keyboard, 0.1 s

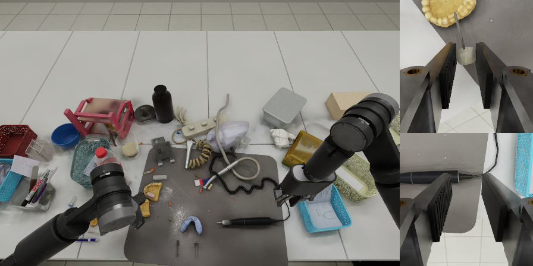R 239 627 197, 1 100 0, 100 -1 0, 27. L -201 708 166, -10 100 0, 76 8 -65, 18. Camera 771, 0 82 57, 100 0 0

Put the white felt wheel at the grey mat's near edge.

R> z3 L> d2 f2 s14 i1 q8 l1 x4
